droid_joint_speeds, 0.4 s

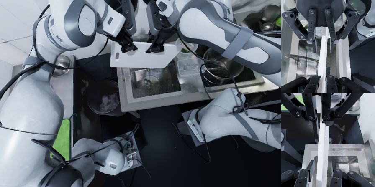R joints 31 -39 -14 -137 25 118 -69, 383 -87 473, 14 59 -79, 98 -20 2, 37. L joints -38 -16 7 -109 -20 100 72, 389 -26 506, -7 -39 -92, -98 21 -1, 11. Camera 18 3 1024, 29 2 -96, -32 -94 -12

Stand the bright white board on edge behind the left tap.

[0.00, -0.01, 0.01, -0.01, 0.00, 0.01, 0.01, 1.00, 0.00, 0.00, 0.00, 0.00, 0.00, 0.00, 0.00, 1.00]
